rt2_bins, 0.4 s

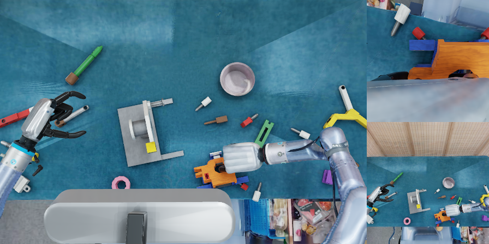R 288 -190 56, -25 -5 -97, -22 98 0, 58, tips -20 86 127, -34 129 145, -35 76 91, -47 74 74, -61 70 60. L 395 223 270, 4 -98 -17, 96 0 27, 78, tips 14 80 137, 30 142 150, 31 83 91, 43 84 73, 56 79 58. Camera 235 -33 1152, 16 0 -99, 1 -100 0

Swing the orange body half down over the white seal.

0 132 129 126 128 128 128 229 128 128 128 128 128 128 128 128 128 128 128 128 128 128 128 128 128 128 128 128 128 46 128 128 128 128 128 128 128 128 128 128 128 128 128 128 128
